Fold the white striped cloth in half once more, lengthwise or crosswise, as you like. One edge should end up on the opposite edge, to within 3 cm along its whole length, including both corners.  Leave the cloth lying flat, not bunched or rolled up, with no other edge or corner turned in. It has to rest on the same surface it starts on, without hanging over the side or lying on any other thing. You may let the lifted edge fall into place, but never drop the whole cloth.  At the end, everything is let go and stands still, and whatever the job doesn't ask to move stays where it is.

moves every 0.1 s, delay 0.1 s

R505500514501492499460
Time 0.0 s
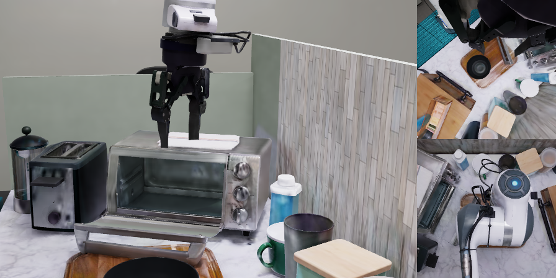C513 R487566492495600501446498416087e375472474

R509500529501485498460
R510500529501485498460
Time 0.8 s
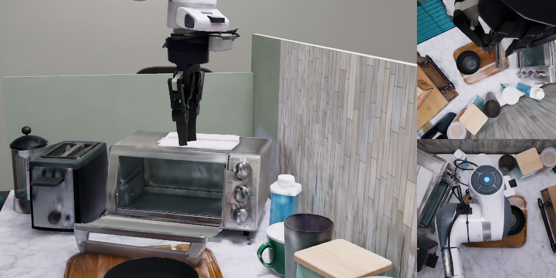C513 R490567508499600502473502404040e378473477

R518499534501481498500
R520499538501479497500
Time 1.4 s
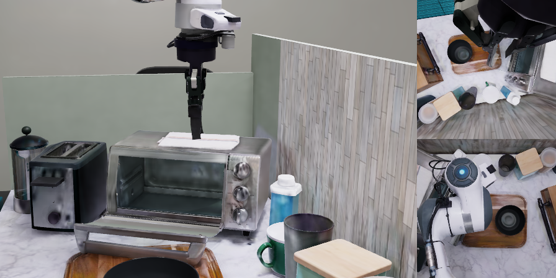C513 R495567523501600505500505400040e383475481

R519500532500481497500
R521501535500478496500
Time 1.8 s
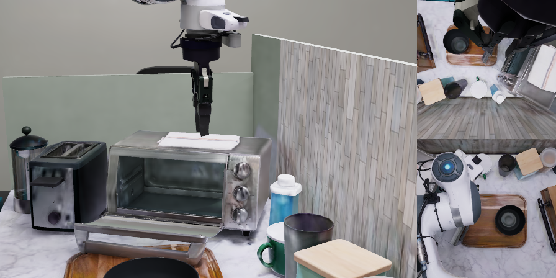C513 R498568533503600507519506402040e387477483

R521501537499479496500
R519500530500482497500
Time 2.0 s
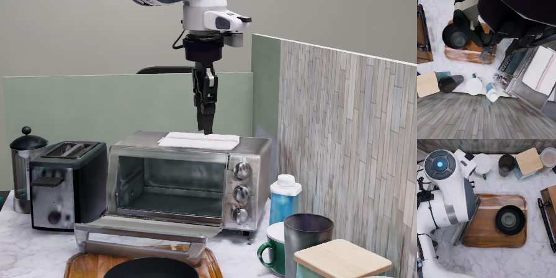C513 R499568538503600508528506404040e389479485

R520501533500480496500
R522502536500478496500
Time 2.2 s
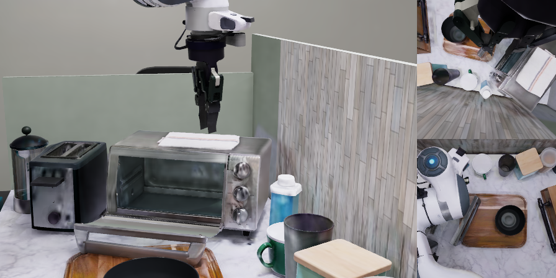C513 R501568544504600509537507407040e392480486

R520501529499482496500
R521502534499481496500
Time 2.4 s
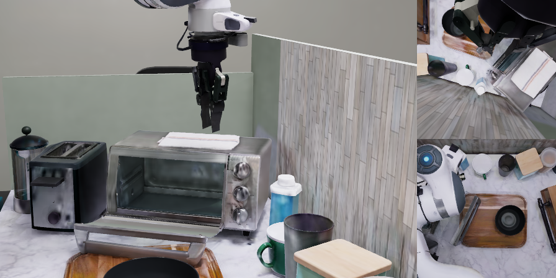C513 R502569548504599510546507412040e394482488

R522503538500479496500
R520502531500483496500
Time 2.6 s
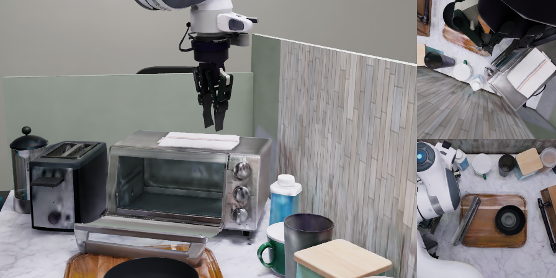C513 R504569553505599511554506416040e396483489

R521503534500481496500
R522504537500479496500
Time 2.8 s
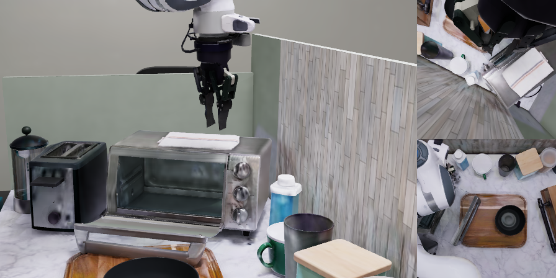C513 R506570558505599512561506421040e399486491

R520503531500482496500
R521505535500481496500
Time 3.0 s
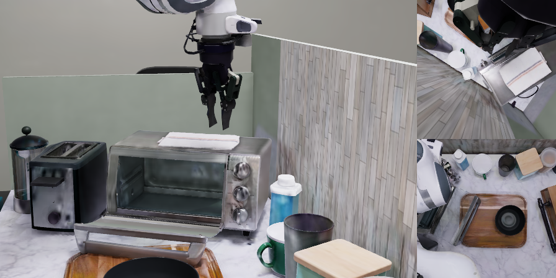C513 R507571563505599513569506428040e401488493

R522507538500479496500
R519504531500482496500
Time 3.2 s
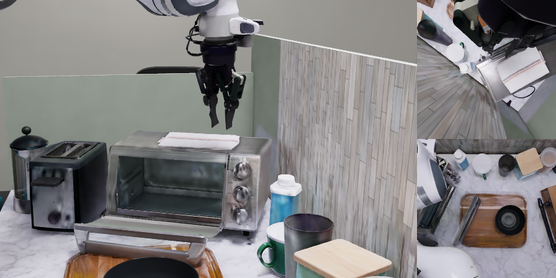C513 R509572567505599514575505434040e404490495

R519506533500482496500
R518507530500482497500
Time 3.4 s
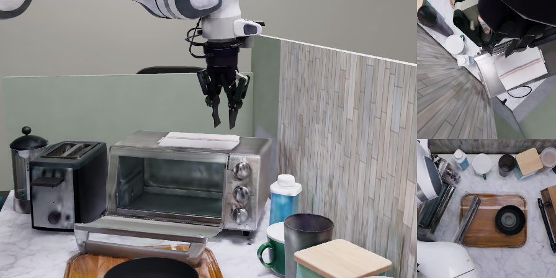C513 R511573572506599515581504442040e406494497

R517506529500483497500
R514504522499487498500
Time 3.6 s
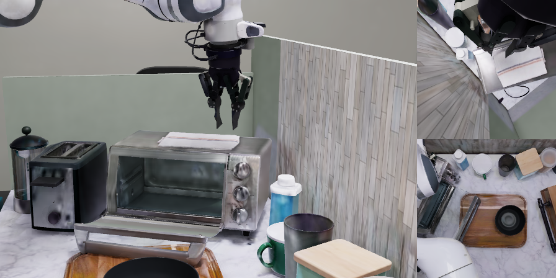C513 R512574577506598517586504449040e409497499

R513505518499489498500
R512504516499490498500
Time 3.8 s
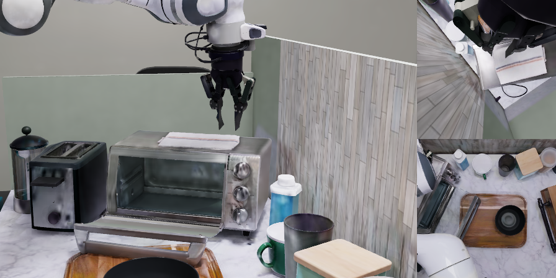C513 R514576580505598517589503454040e411500500

R511504514499490498500
R509503513499491498500
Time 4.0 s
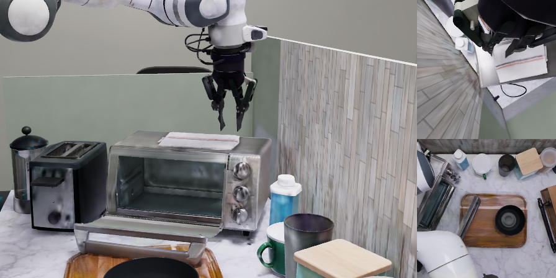C513 R515577582505598518591503458040e412502502

R508503511499492498500
R508502510499493498500
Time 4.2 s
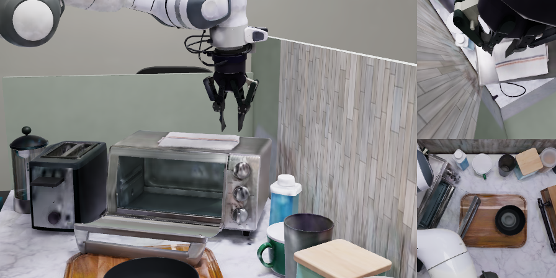C513 R515578584505598518592502462040e413504503

R507502509499493498500
R507502509499493498500
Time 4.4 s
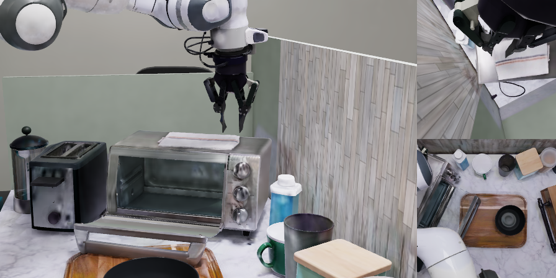C513 R516578586505598519593502464040e414505504

R506501508499495499500
R506500505499496499500
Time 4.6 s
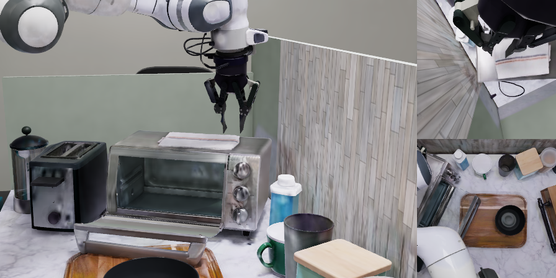C513 R516579587505598519594501467040e414506504

R505499503
R505498501
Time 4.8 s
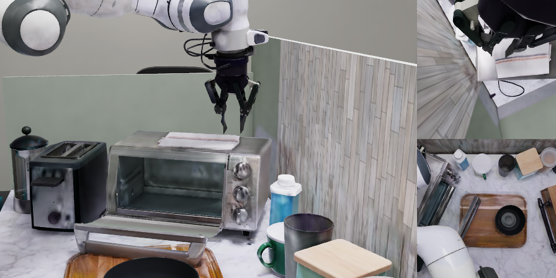C513 R516579587505598519595501468040e415507505

R504498501
R503497500
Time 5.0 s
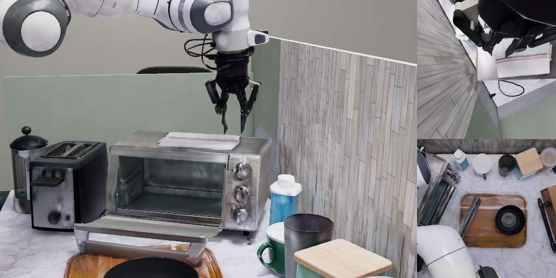C513 R517579587505598519595501468040e415508505

R503498501
R503499502
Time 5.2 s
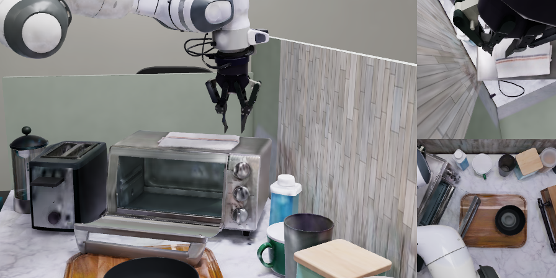C513 R517579587505598518595501469040e415508505

R502500501
hold
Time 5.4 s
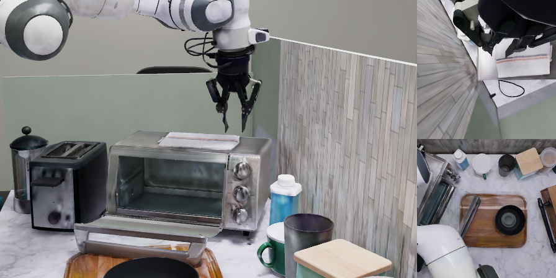C513 R517579588506598518595500470040e416509505

hold
hold
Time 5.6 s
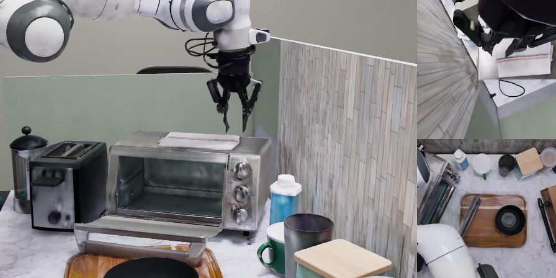C513 R518579588506598518595500470040e416510506

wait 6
R499505499
R499509499
R499513499
R499515498
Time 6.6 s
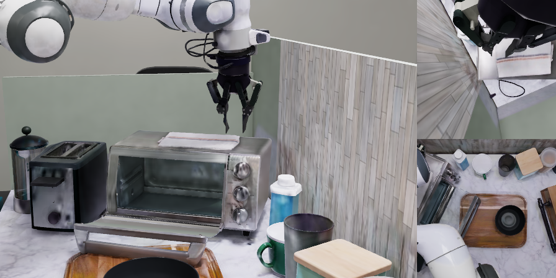C513 R518579588505598518595500470040e416510506

R501515499
R502513498
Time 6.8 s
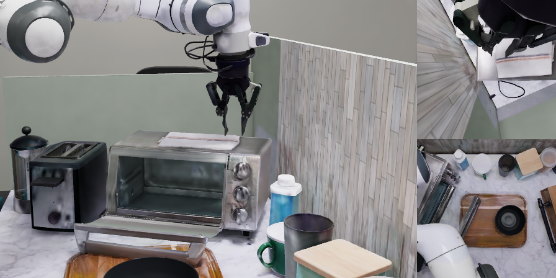C513 R517581588505598518595501470040e416510506

R502512498
R503512497
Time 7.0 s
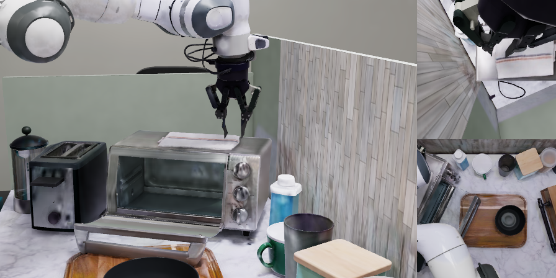C513 R517583588505598518595501470040e416510506

R503511497
R503508497
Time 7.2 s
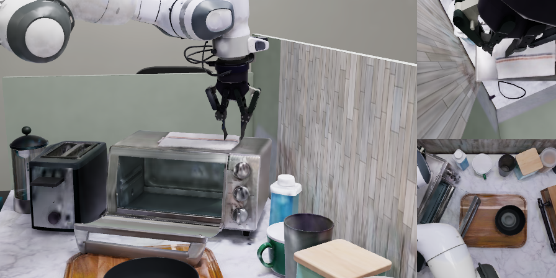C513 R517584588505598518595501470040e416510506

R503506496
R503504497
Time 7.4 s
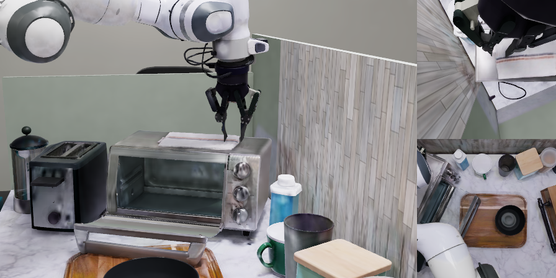C513 R517585588505598518596501470040e416510506

R504503497
R503503497
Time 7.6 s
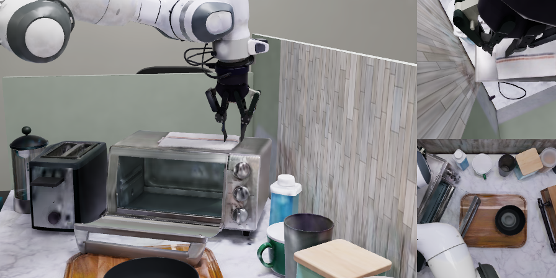C513 R517585588505598518595501470040e416510506

R503503496
R501502497
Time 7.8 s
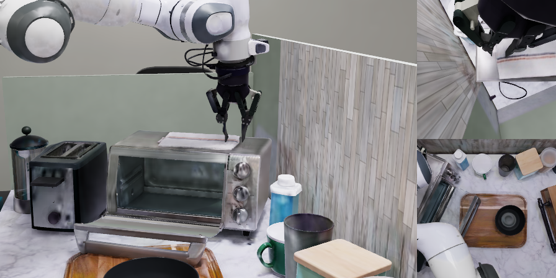C513 R518585588505598518595500470040e416510505

R499502497
R498501498
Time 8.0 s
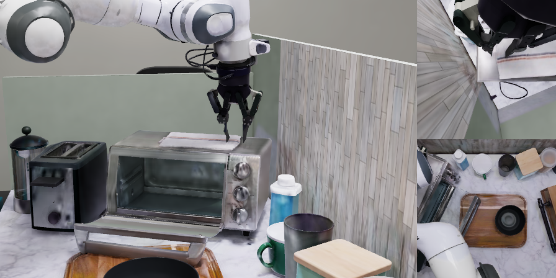C513 R518585588506598518595500470040e416510505

R498501498
R498501498
